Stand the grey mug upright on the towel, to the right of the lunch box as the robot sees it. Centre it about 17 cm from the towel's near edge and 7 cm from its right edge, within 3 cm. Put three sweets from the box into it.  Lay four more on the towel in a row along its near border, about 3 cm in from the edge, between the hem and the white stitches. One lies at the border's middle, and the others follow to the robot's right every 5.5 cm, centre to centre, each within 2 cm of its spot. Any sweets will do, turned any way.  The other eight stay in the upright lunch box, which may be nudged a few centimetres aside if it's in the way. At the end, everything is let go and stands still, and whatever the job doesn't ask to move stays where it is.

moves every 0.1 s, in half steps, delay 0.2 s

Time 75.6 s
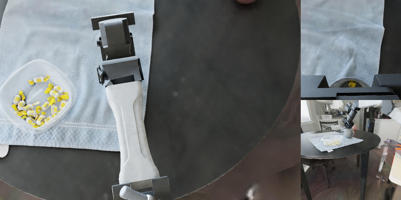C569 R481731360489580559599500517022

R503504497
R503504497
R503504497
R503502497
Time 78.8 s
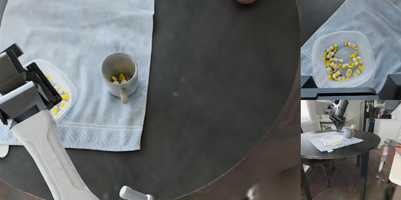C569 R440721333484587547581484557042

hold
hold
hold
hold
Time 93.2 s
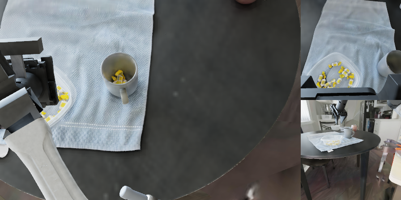C569 R440708335505571570600494500043

R469606473503536485500
R483598483502530487500
R502568496502524490500
R510544502502516493500
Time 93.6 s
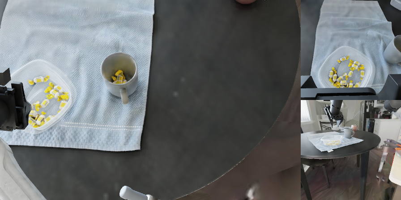C569 R427715327517567572599491485043

R512536505501512492500
R510538505498508491500
R508538503496506493500
R505540503496504493500
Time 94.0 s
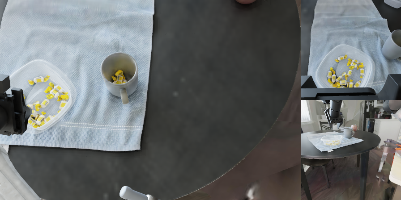C569 R427717327522565573597491479043

R506540500496504493500
R504532499495502494500
R503520500
R502510499
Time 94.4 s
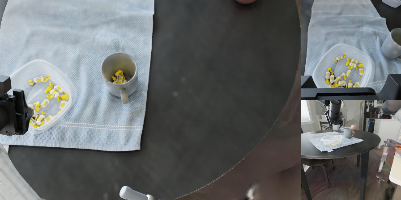C569 R427720327524565572597489477043

R500496500
R498486501
R498484501
R498484501
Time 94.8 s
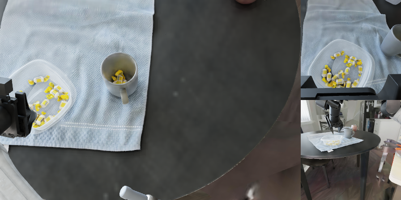C569 R428724327527566570596486477043

R498484501
R498486501
R498486501
R498486501
R498486501
R498486501
R498486501
R498488501
R498492501
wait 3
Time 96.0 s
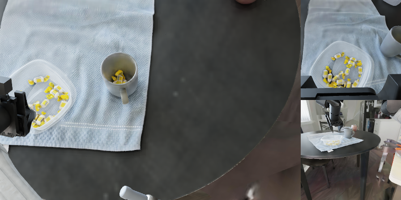C569 R428722327526566571596487477043

hold
R500508513500500503483
R502514524498498507483
R507528549496496514495
R510546565493492519505
R512572579490488522500
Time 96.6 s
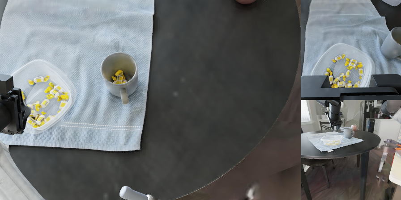C569 R428721329524565572597490476024

R510600586488486523500
R501632560483486511500
R492662533479486500500
R485664505475486492500
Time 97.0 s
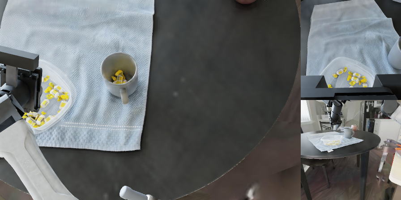C569 R433721341516567573597503476026

R478646490477488491500
R484618487482490491500
R488600489485492492500
R489578491489494493500
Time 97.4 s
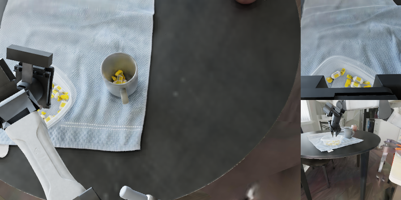C569 R434736347513571569598504478026

R492572488489494493500
R493568485489494493500
R493566485488494492500
R496566483486494493500
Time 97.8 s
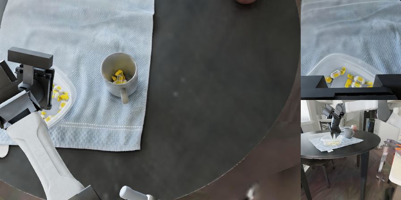C569 R434740347512572569598503479026

R496564483486494493500
R497560481488496492500
R499548483489496493500
R500532487493498495500
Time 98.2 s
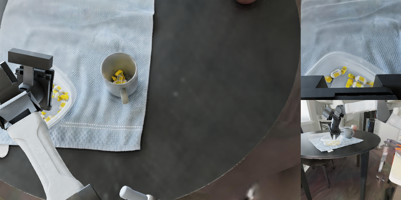C569 R433742348512572568598503480026

R502512493
R504500499
R504500499
R504500499
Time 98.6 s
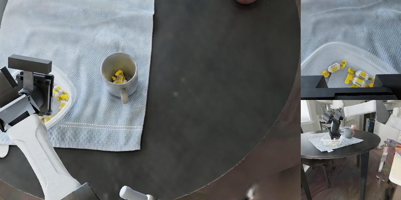C569 R432748346512574566598500482026

R504500499499500498494
R504500499499500498494
R504500499499502498495
R503500497
R504500499
R503500497
